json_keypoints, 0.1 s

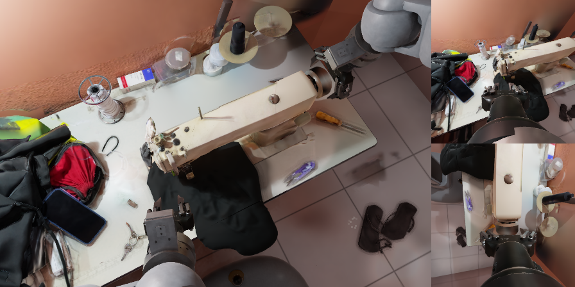R 566 -362 173, 20 3 -98, 97 10 20, 93. L 398 99 212, 58 -6 -81, -17 -98 -5, 38. Camera 271 37 878, 30 -11 -95, -34 -94 0
{"right": {"points": [542.1, -365.5, 290.5, 510.9, -368.0, 161.6, 621.1, -356.4, 184.3]}, "left": {"points": [328.0, 106.2, 308.6, 393.2, 70.8, 210.0, 403.2, 127.5, 213.1]}}

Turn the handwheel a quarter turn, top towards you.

{"right": {"points": [542.0, -362.8, 291.1, 532.2, -363.1, 166.4, 601.1, -355.5, 181.1]}, "left": {"points": [328.1, 106.3, 308.8, 393.4, 70.3, 210.3, 403.5, 127.7, 213.4]}}
